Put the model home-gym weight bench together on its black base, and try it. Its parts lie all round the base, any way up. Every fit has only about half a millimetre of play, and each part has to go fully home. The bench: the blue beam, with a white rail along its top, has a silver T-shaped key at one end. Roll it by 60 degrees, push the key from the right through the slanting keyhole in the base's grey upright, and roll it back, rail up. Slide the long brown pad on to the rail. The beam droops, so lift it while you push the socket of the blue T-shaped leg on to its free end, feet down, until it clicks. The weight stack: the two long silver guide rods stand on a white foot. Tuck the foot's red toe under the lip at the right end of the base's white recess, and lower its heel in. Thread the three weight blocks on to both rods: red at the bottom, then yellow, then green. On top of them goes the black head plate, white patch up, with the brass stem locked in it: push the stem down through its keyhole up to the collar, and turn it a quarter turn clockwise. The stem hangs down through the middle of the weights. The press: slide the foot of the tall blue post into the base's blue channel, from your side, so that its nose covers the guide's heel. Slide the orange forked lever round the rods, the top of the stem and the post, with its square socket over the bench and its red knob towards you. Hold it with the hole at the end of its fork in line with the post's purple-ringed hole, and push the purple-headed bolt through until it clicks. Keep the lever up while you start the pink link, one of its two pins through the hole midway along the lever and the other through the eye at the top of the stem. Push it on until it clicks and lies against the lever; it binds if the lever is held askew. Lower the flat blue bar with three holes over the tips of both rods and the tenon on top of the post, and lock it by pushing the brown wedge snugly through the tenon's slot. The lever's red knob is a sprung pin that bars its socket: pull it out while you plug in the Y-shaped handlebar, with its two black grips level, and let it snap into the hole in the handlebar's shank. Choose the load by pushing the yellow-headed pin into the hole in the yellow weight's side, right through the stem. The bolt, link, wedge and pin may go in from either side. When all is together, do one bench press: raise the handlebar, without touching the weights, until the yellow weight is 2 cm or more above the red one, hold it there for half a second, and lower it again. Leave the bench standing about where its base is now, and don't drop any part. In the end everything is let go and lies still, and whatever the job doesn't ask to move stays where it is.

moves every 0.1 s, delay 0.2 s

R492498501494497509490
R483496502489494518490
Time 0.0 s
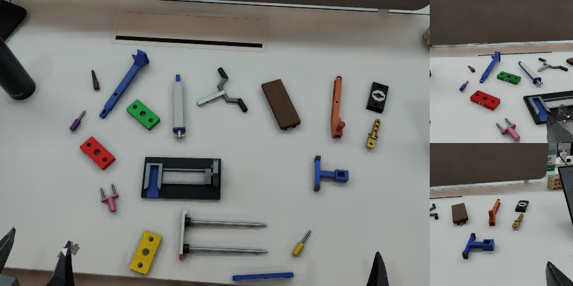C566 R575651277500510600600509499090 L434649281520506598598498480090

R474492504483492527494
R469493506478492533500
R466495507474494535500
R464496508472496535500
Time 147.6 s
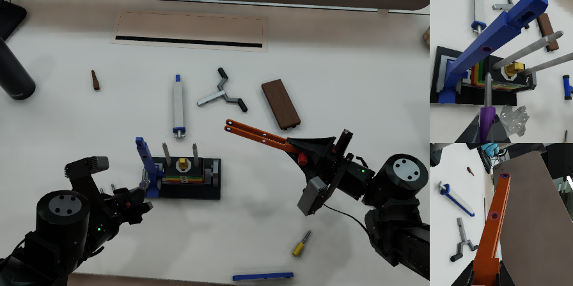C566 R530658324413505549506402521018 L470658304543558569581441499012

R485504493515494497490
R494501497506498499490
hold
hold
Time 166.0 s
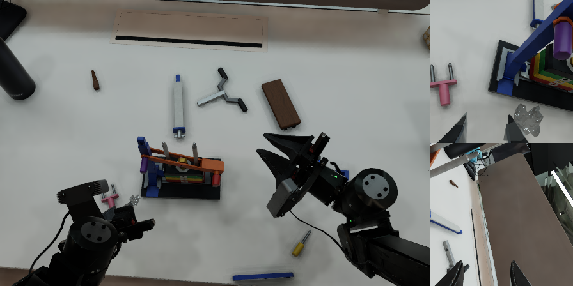C566 R525646325423502564529412538037 L457672297498564577595479521031

R550490490463525516500 L484517504520484521500
R550493483464526516500 L486517507514490511500
R551498473466527517500 L492508506508495504500
R550500466467528517500 L496500503504497501500
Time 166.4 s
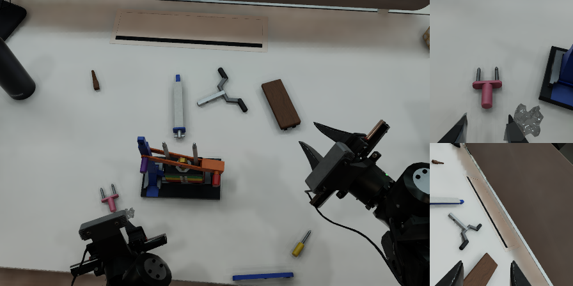C566 R543638321444520580559442556037 L452683297467540585593500536031

R549505456469530518500 L497497501502498501500
R547510449470531518500 L497499499
R542513447474530516500 L497499499
R537517447476529515500 L496499499
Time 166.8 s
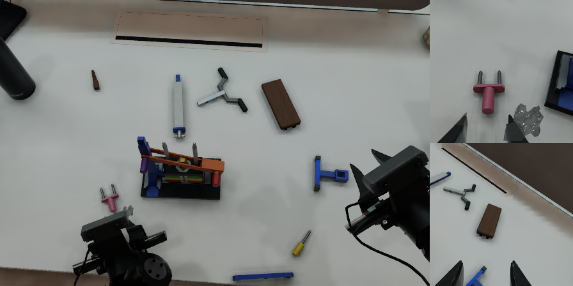C566 R562635305469539586588477542037 L452683298466538586593499537031

R527517456481522511500 L497500500
R520515466486517508500
R510510482492509504500
R504506494496504502500
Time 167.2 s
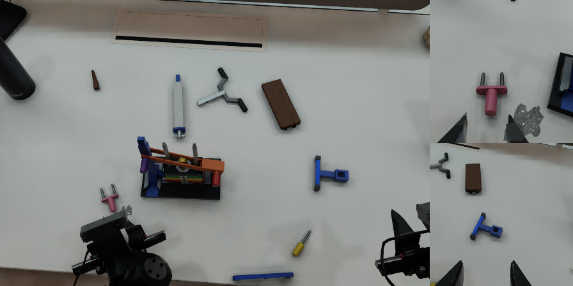C566 R572639287487555583599498517037 L451683298464537586592500538031

R501504500
R501503500
R501502500
R501502501
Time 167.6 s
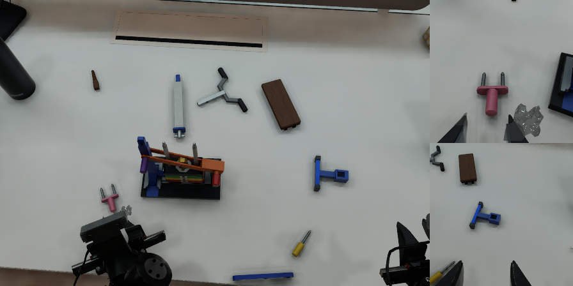C566 R573640286489556582599500513037 L451683298464537586592500538031

hold
hold
hold
hold
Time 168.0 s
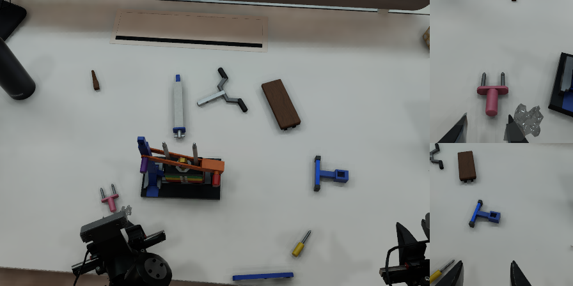C566 R573640286489557581599501513037 L451683298464537586592500538031

L497506506
L495510512
L497510512
L500507511501501498500
L500506510
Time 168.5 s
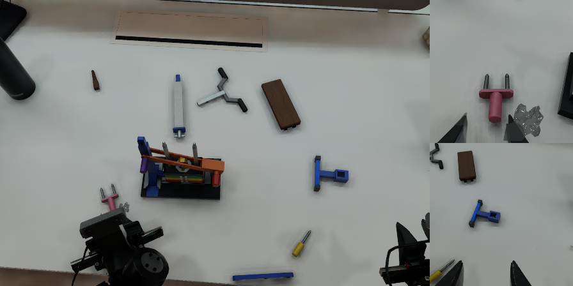C566 R573640286489557581599501513037 L448686301462536585592502540031

L501505509
L501504508
L502502506
L502502505
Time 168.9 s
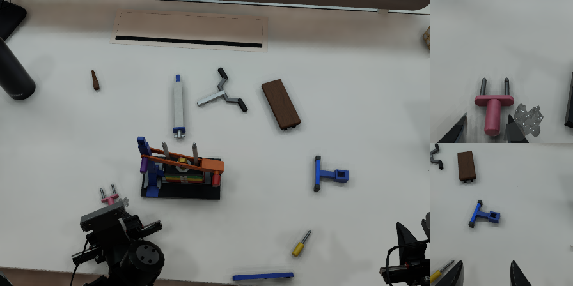C566 R573640286489557581599501513037 L448688304462536585592501540031

L501503506
L500503507
L501502507
L502501504
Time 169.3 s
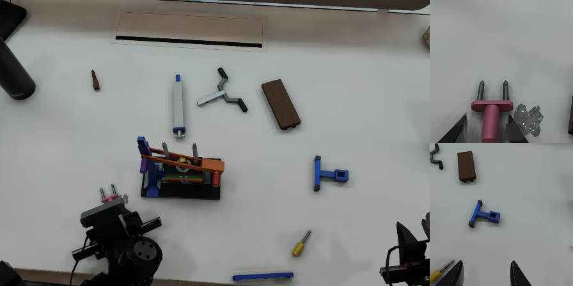C566 R573640286489557581599501513037 L447689306462536585592501540031

L503500502
L503500501
L503500501
L503500501
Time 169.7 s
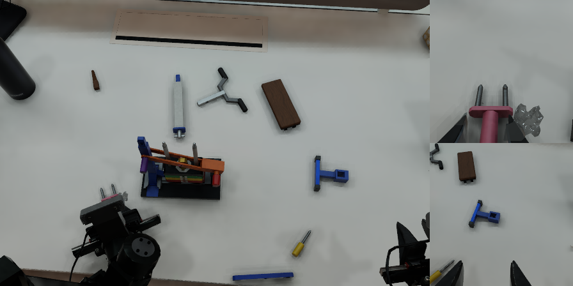C566 R573640286489557581599500513037 L447689307462536585592501540031

L503500501
L502500501
hold
hold
hold
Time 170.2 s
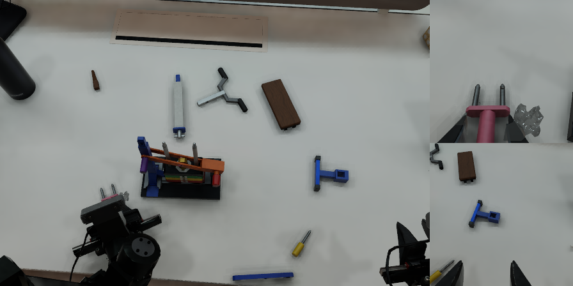C566 R574640286489557581599500513037 L448689307463537586592500539031

hold
L500500500500500500469
L500500500500500500469
L500500500500500500482
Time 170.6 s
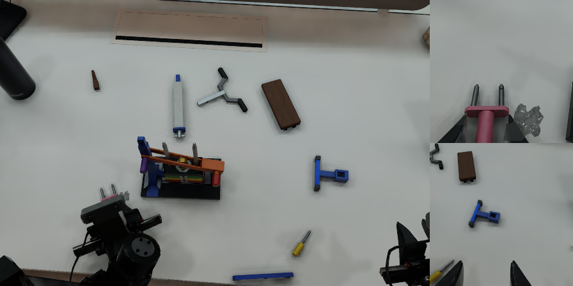C566 R574640286489557581599500513037 L448689307464537586592500539018

L500500500500500500489
L500500500500500500489
L500500500500500500489
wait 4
R488500507496496505491 L499488503498501500490
R476500515492492511491 L498476507497503500490
R458502524486488519495 L491461512492508500490
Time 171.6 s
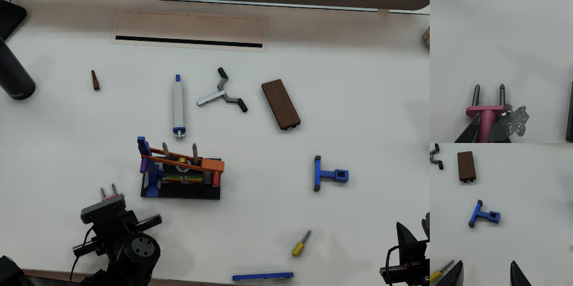C566 R573640287488558580599501514034 L448688307464537586592500538012

R447504528482486524500 L484454514486513500490
R439509530478485527500 L477448506483519500490
R435513529475486528500 L474449494482524501490
R433518525473487527500 L476453477485526501490
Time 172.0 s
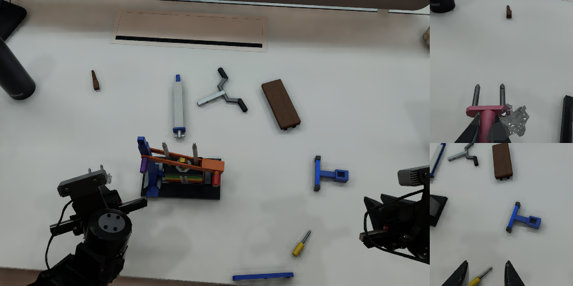C566 R556642299460566563591531526029 L441668313477547585596500526012

R433521521471488526500 L480455466488527500490
R435526516470489524500 L488461459493525500490
R435529512469490523500 L494464456496523500490
R440530506472491519500 L501476463498519500490
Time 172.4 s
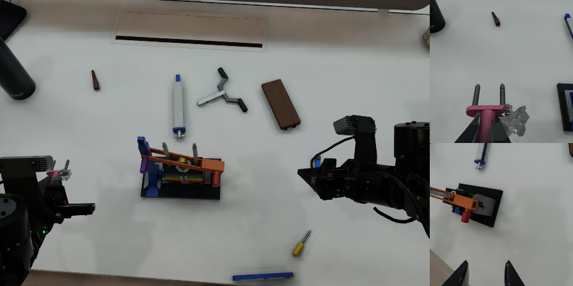C566 R532651310431565531572566521029 L431648303501557582600501498012

R445529502474492516500 L504482470499514499490
R458521499482495512500 L504492483499508499490
R468515497488497508500 L503496494500504500490
R482504498494498505500 L502499500
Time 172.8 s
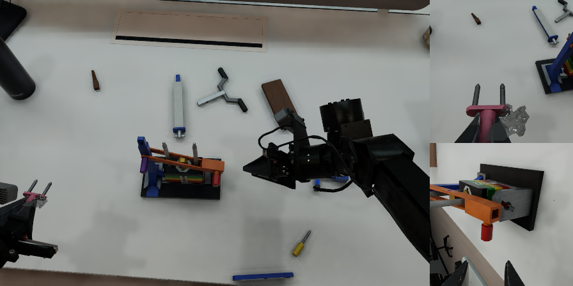C566 R512665313417556505556583502029 L431640292516558580598500480012

R492499498497499503500 L502498500
R497496497498499503500 L502498500
R498496497 L502498500
R498496497 L501498500
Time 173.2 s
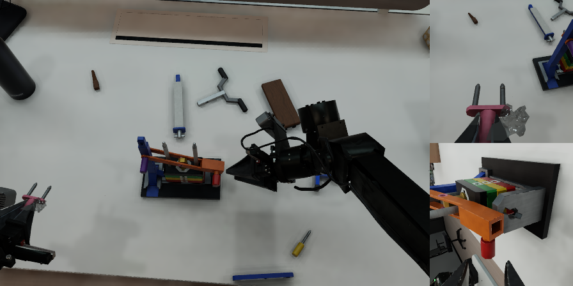C566 R508666313416554502554584499029 L431641292517558580598500479012

R499497497
R499498498
hold
hold
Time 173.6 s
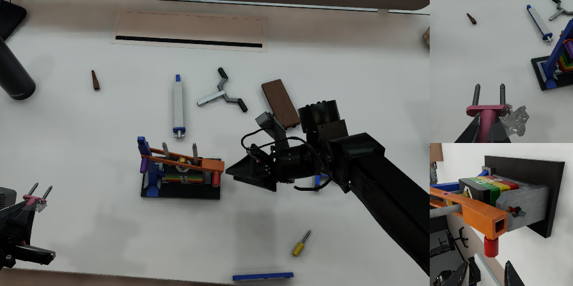C566 R507666313415552501552585499029 L431640291517558580598500479012

hold
R493505498500502501500
R487509497
R486507497501502501500
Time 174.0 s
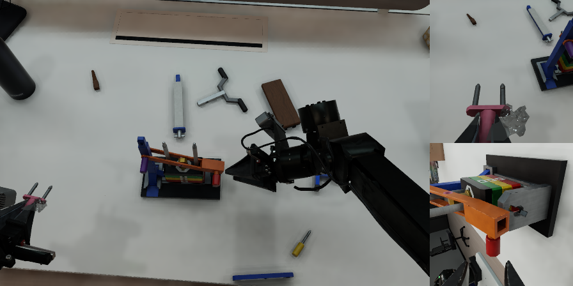C566 R507666313414552501552586498029 L431640291517558580598500479012

R489505500
R492506501501503500500
R492505501
R492506500
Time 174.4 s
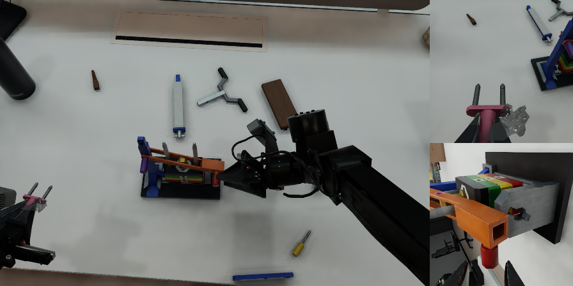C566 R502669311413550503550587497029 L431640291517558580598500479012

R493505502
R493506502
R493507502
R495506502
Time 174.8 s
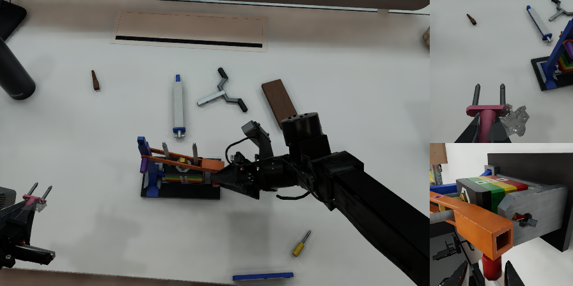C566 R500670311413549503549587497029 L431640291517558580598500479012

R497504502
R499502502
R499502502
R499502502
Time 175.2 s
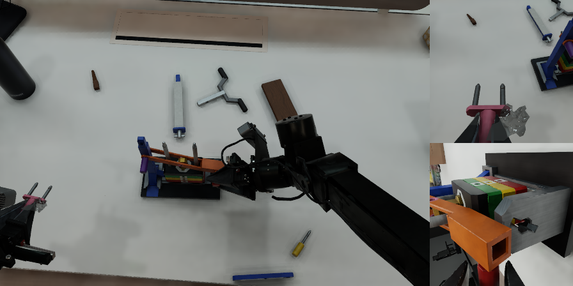C566 R498671311413549503549587497029 L431640291517558580598500479012

R499502502
R500502501
hold
hold
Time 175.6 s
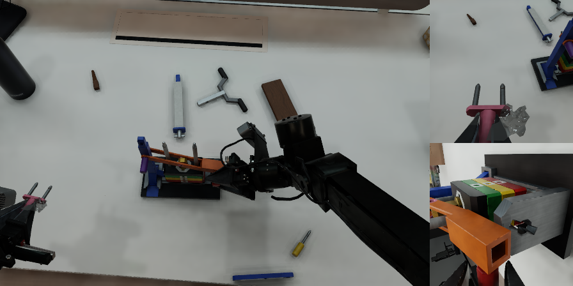C566 R498671311414550504550587497029 L431640291517558580598500479012

R500501500500501500471
R500501500500500501471
R500500500500500500485
R500500499500500500488
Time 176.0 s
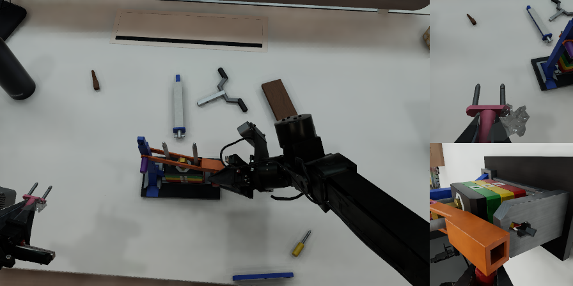C566 R498671312414550505550587497013 L431640291517558580598500479012

R500500499500500500488
R500500499500500500488
hold
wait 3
R502494500500500495490
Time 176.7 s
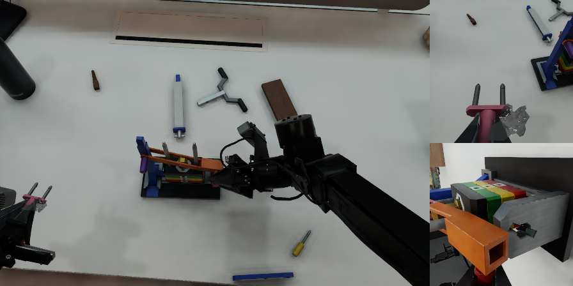C566 R498671312413550505550587498013 L431640291517558580598500479012

R504488500500500490490
R506485500501500487490
R506484500501500486490
R506484500501500486490
R505484499500500486490
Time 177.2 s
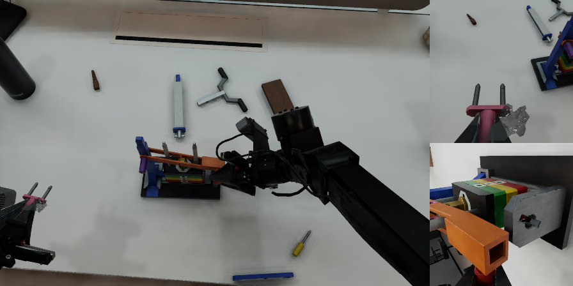C566 R500667312421562504562579496013 L431640291517558580598500479012

R504490500500500491490
R503496500500500496490
hold
hold
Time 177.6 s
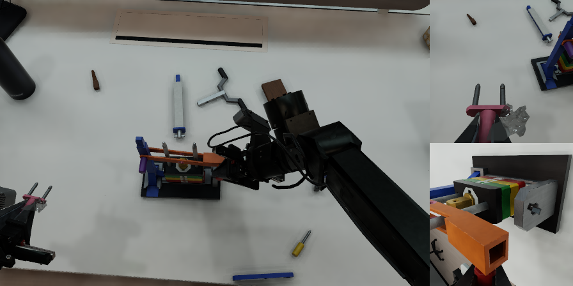C566 R501663311430571504571571496014 L431640291517558580598500479012

hold
L502487506503502507490
L504474511507505514490
L509464523513507526490
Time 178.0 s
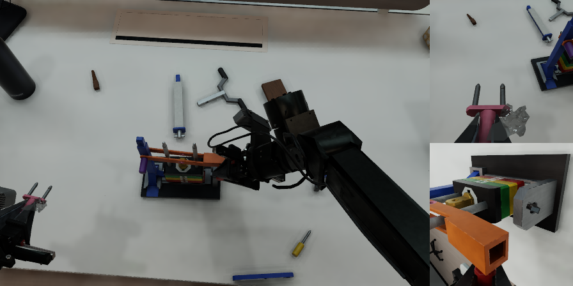C566 R501663312430571504571570496014 L431639292517557580597502478012

L513461532516508534490
L521466540519507539490
L527472543521506540490
L537485538521503540490
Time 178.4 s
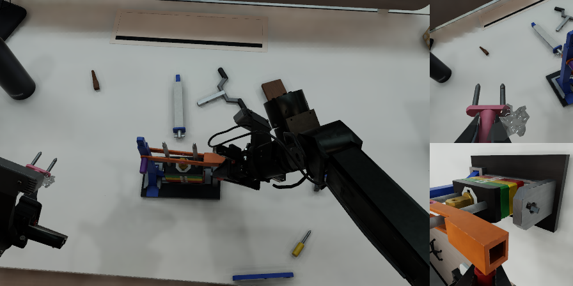C566 R501663312430571504571570496014 L438626303508546588586542470012

L545490533522500540490
L552505516520496539490
L556513502519493538490
L551524485515491533490
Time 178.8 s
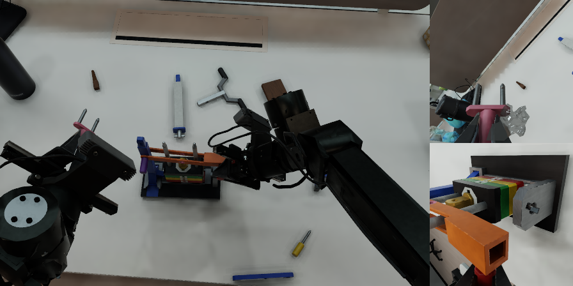C566 R501663312430571504571570496014 L458626315496523597551584482012

L544531475512489528490
L535541473507489521490
L529549474504489516490
L519553484501491511490
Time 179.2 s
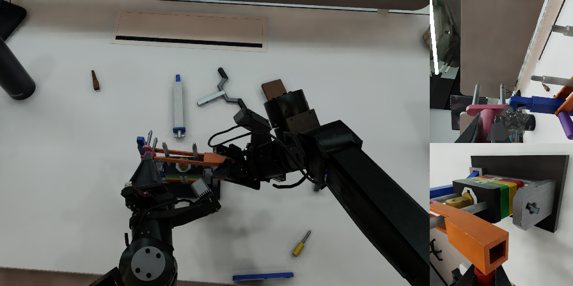C566 R501663312430571504571570496014 L479641307483504599513599498012

L513554493500493507490
L506538507501495503490
L501526514501497501490
L499509510
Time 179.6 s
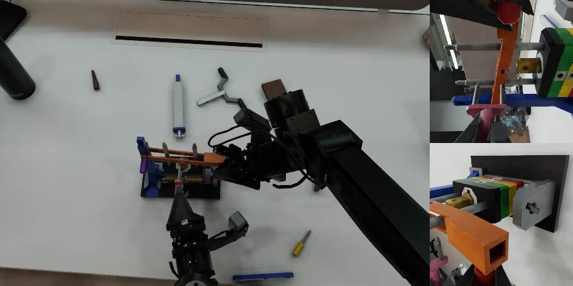C566 R501663312430571504571570496014 L486661304475501597499600499012

L499503503
hold
hold
hold
